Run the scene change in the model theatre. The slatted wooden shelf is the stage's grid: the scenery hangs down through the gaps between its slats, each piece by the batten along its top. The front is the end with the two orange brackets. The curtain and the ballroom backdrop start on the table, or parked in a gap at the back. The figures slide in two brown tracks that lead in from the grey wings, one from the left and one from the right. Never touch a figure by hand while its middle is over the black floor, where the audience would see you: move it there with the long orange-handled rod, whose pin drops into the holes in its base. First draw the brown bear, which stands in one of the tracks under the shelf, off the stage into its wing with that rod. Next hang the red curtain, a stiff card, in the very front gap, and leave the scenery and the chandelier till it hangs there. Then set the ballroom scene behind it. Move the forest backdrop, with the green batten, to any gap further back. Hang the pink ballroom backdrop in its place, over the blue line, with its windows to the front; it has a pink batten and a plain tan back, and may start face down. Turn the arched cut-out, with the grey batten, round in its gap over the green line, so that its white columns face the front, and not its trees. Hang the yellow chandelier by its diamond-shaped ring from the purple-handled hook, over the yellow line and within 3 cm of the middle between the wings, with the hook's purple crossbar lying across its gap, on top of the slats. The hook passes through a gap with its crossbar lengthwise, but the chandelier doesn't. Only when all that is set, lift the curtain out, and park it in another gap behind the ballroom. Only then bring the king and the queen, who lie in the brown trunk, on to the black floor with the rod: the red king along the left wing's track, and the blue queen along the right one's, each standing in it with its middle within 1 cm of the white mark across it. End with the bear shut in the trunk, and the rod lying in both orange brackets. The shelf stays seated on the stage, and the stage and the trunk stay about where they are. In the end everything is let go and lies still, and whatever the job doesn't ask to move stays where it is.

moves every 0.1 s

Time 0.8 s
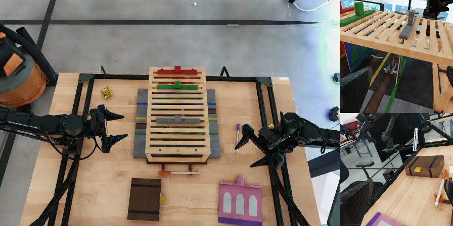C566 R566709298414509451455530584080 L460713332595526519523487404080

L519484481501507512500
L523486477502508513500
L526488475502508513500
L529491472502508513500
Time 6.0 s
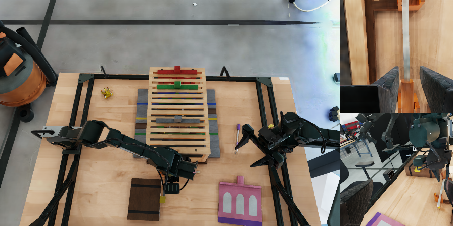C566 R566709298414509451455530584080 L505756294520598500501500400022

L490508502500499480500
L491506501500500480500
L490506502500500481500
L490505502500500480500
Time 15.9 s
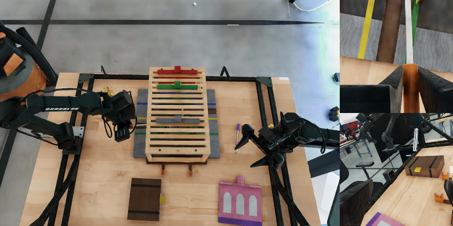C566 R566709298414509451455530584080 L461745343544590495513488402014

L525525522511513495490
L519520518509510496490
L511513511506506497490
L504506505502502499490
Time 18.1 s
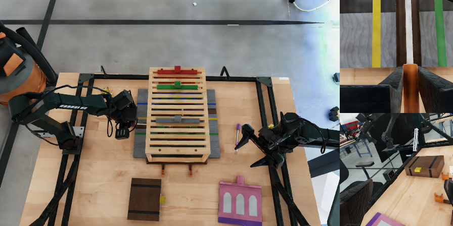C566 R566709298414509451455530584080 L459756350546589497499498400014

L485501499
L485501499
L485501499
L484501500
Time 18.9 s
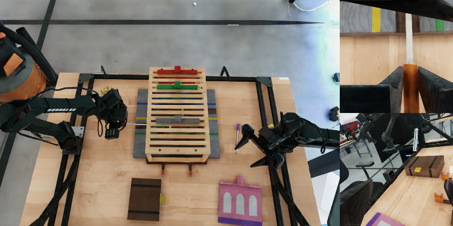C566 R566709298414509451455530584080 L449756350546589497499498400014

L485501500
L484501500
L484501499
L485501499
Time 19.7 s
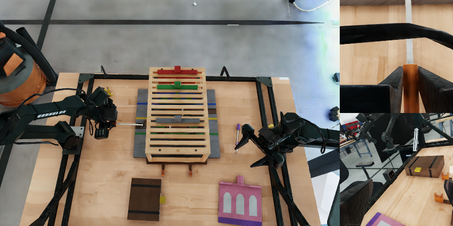C566 R566709298414509451455530584080 L437756350546589497499497400014

L488501499
L489501499
L490501500
L491500500
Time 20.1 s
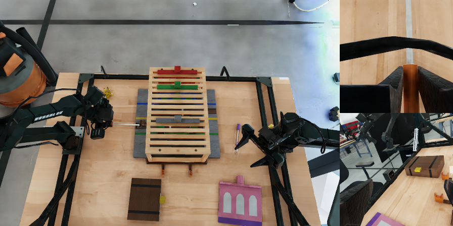C566 R566709298414509451455530584080 L433756350546589497499497400014

L491501499
L492501499
L494501499
L496500500
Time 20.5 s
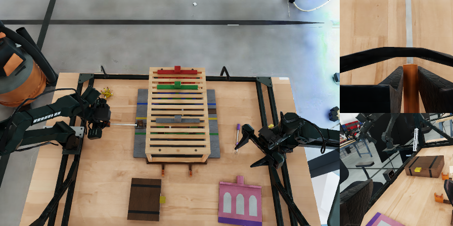C566 R566709298414509451455530584080 L430756350546589497499497400014

L498500500
hold
L500498499
L501495500
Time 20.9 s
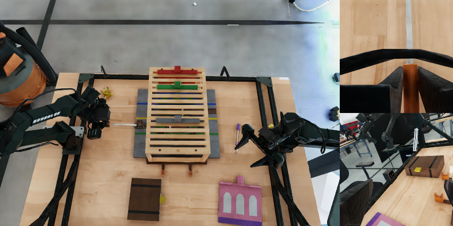C566 R566709298414509451455530584080 L430756350546589496499497400014

L501490500
L499487500
L498488500
L499494500
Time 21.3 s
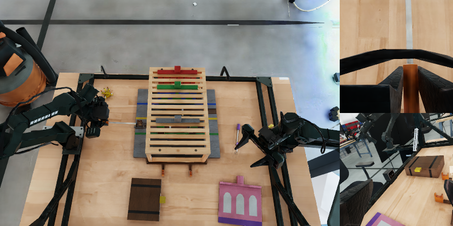C566 R566709298414509451455530584080 L430752350545589497499496400014

L501498500
hold
hold
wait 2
L497503502500498499490
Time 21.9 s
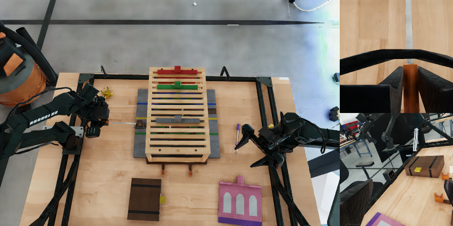C566 R566709298414509451455530584080 L430752350546589497499497400014

L494507509500494494490
L490511513500491490490
L492509512501493491490
L496504506501496496490
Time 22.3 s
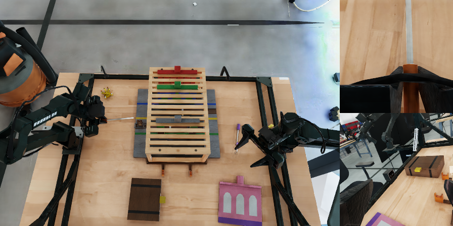C566 R566709298414509451455530584080 L427755354555584502508497400014

hold
hold
hold
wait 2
L495505504500499501490
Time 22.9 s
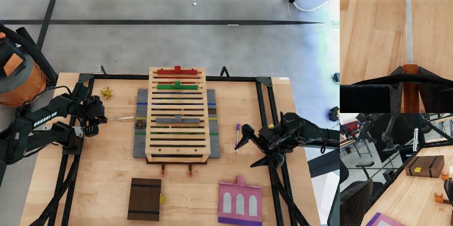C566 R566709298414509451455530584080 L427755354555583503510497401014

L485514513500494502490
L482517515500493502490
L489510508500496501490
L498502502
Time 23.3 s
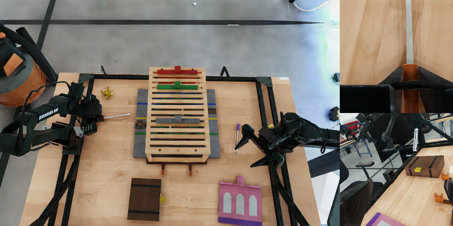C566 R566709298414509451455530584080 L422760359553584506516497401014

hold
hold
hold
hold
L500502500
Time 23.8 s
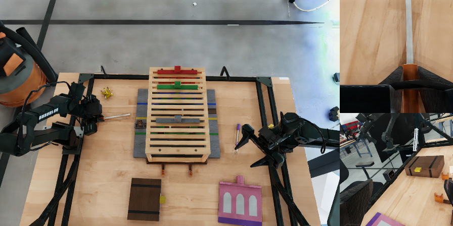C566 R566709298414509451455530584080 L422760358553584506516497401014

L500504500
L500505500
L500503500
L500503500
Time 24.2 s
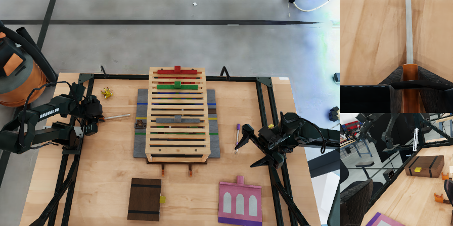C566 R566709298414509451455530584080 L422761359553584506516497401014

L500504500
L500505499
L500503499500501500515
L500501500500501500515
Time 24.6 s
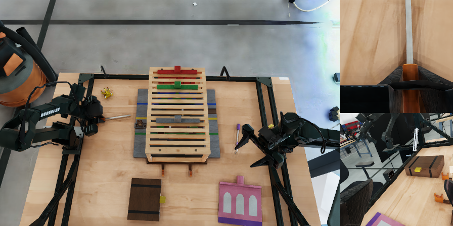C566 R566709298414509451455530584080 L422762358553584506516497401015

L500500500500500500513
hold
hold
hold
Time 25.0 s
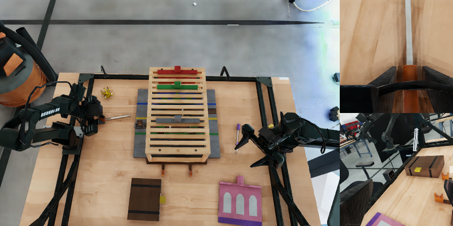C566 R566709298414509451455530584080 L422762358553584506516497401028

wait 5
L500494501
L500489499
L500485500
L500485500
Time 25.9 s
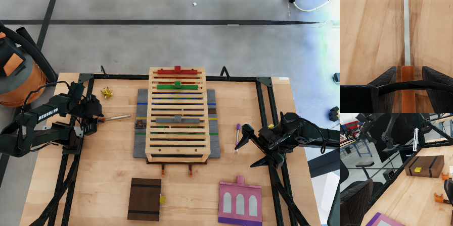C566 R566709298414509451455530584080 L422758358553584506516497401028

L500490501
L501497500
hold
hold
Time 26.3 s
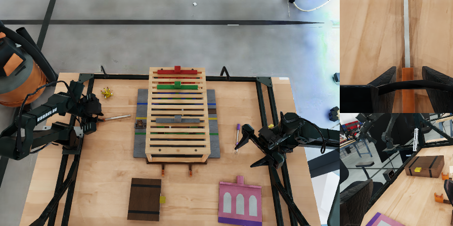C566 R566709298414509451455530584080 L422757358553584506516497401028

hold
hold
L504495507501500498500
L518481524504500494500
L537463544508501488500
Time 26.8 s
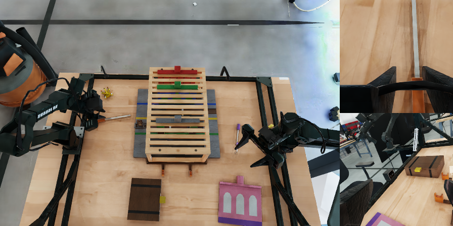C566 R566709298414509451455530584080 L427752365558581509516500401028

L557446558511502481500
L572436561510504476500
L583430555509507474500
L586431542507509475500
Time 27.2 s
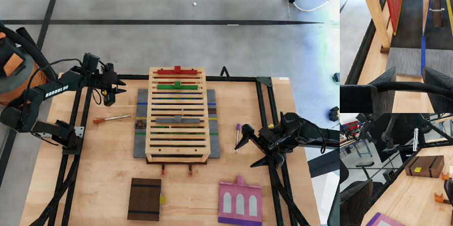C566 R566709298414509451455530584080 L457728387581558514511508401028

L579439528504510477500
L563454516502510482500
L539471507501507489500
L517489501501503495500
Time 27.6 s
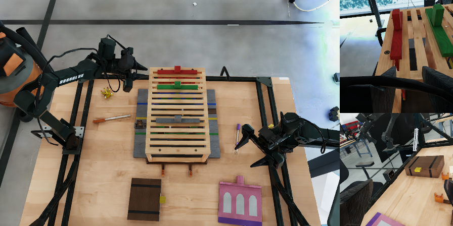C566 R566709298414509451455530584080 L479712393592539506503509400028

L503498500
hold
hold
hold
L507498502499501500500
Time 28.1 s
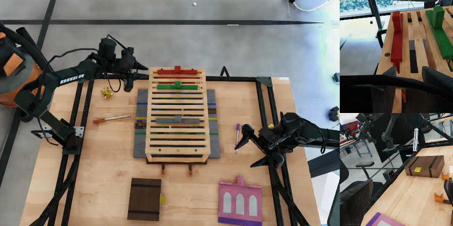C566 R566709298414509451455530584080 L479712394592538506503509400028

L525494507497502497500
L546490512495503494500
L558490512493503493500
L556492508493503494500
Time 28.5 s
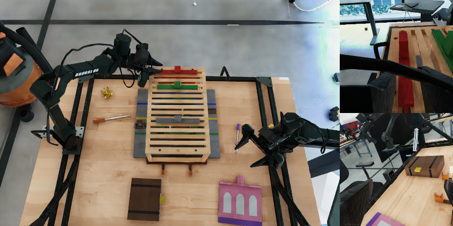C566 R566709298414509451455530584080 L497710397595532500499501400028

L539496503495502496500
L516498502498501498500
L503500502
hold
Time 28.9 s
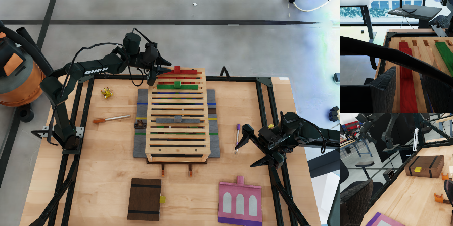C566 R566709298414509451455530584080 L504709398596529498498497400028

hold
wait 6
L506502500
L511505500
L514507501
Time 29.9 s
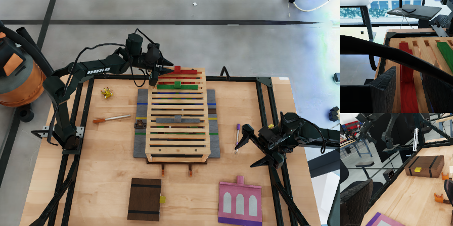C566 R566709298414509451455530584080 L507711397596529497498498400028

L509505501
L508503501
L510502501
L511504500
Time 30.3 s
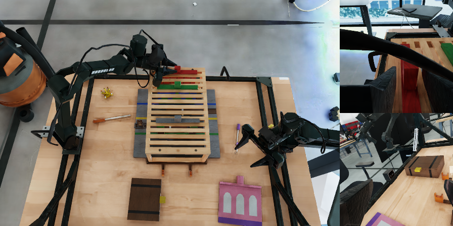C566 R566709298414509451455530584080 L511712398596529497498498400028

L511503500
L506503500499500500472
L503500500500500500472
L500500501500500500484
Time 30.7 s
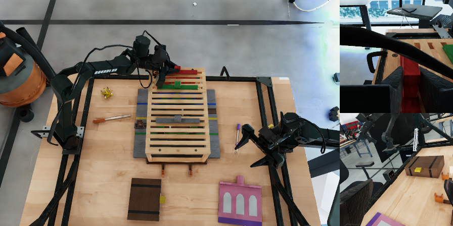C566 R566709298414509451455530584080 L513713397596529497498498400014

L500501500499500500487
L500500501500499500487
L500501501500499500487
L500495500
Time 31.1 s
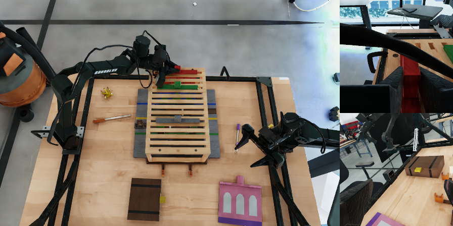C566 R566709298414509451455530584080 L513713398596529498498498400014

L500488499
L499484500
L499483500
L499483500
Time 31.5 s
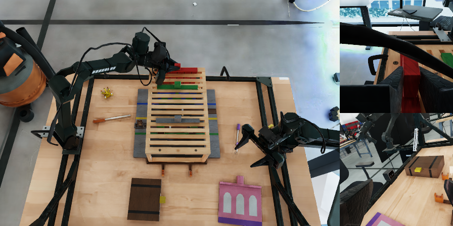C566 R566709298414509451455530584080 L513707398596529498498498400014

L500486500
L500486500
L500486500
L500484499
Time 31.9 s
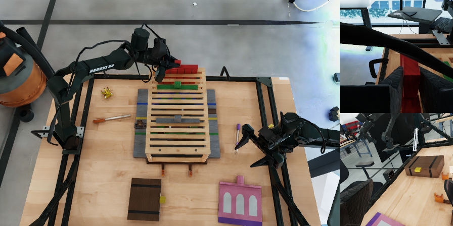C566 R566709298414509451455530584080 L513703398596529498498498400014

L500483499
L499483501
L500486500
L500486500
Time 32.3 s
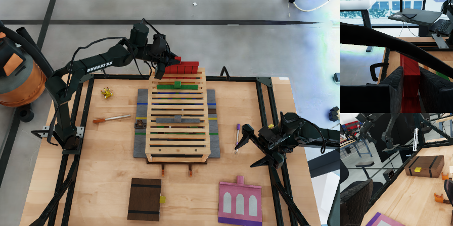C566 R566709298414509451455530584080 L513697398596529498498498400014

L500485500
L500483500
L500483499
L500484500
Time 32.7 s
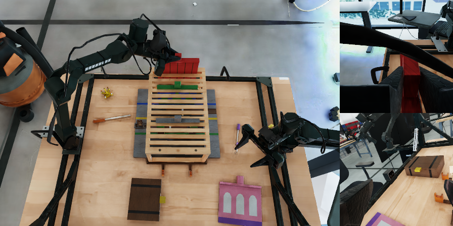C566 R566709298414509451455530584080 L513691398596529498498498400014

L499487501
L500487500
L500485500
L500484500
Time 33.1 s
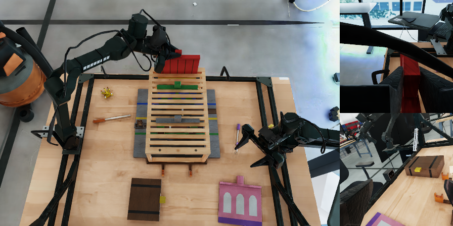C566 R566709298414509451455530584080 L513686398596529498498498400014

L499484500
L499484500
L499487501
L500486500
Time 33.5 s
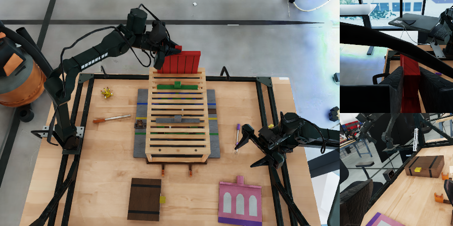C566 R566709298414509451455530584080 L513680398596529498498498400014

L500485500
L500484499
L500484499
L500484500
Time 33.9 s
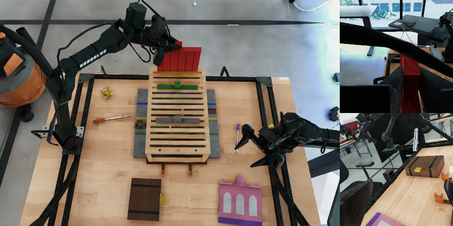C566 R566709298414509451455530584080 L513674398596529498498498400014

L500488500
L500494500
L501498501
hold
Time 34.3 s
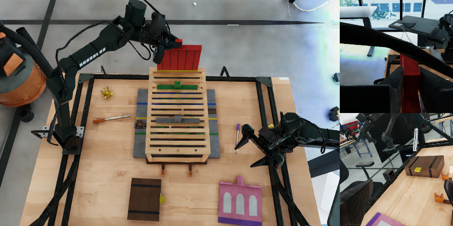C566 R566709298414509451455530584080 L513672398596529498498498400014

hold
hold
hold
L505485480500500498490
L513455437498499494490
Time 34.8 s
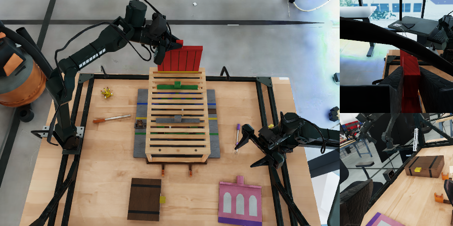C566 R566709298414509451455530584080 L515668392596528498499497400014

L512430404496499489490
L503436416495499489490
L498470462496499495490
L499496494
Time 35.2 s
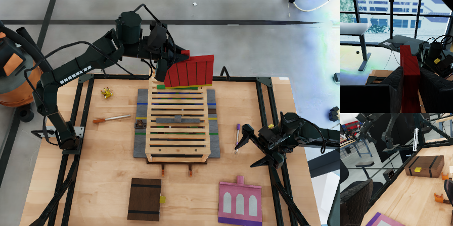C566 R566709298414509451455530584080 L517648366598518498499493400014

L499501502
hold
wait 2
L502502494
L506509477500501501490
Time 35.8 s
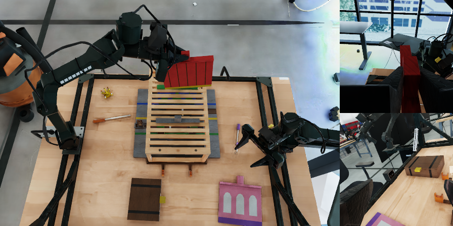C566 R566709298414509451455530584080 L517649364598518498499493400014

L510519455500501503490
L509527438499500505490
L504533427500500506490
L496534423501500505490
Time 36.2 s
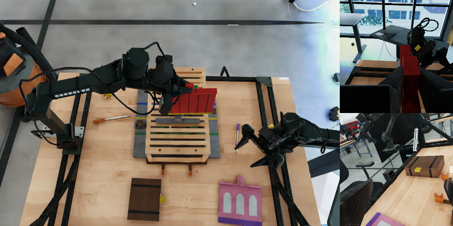C566 R566709298414509451455530584080 L519660338597525497498494400014

L488535427502500505490
L483531436502501504490
L483524453502500503490
L488516472
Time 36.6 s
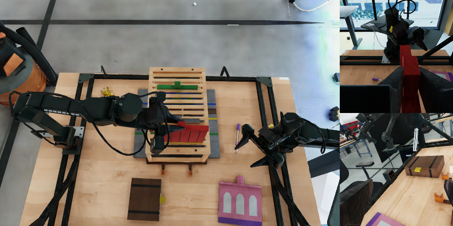C566 R566709298414509451455530584080 L513671314595530497497498400014

L494506489
L498501498
hold
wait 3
L500507501
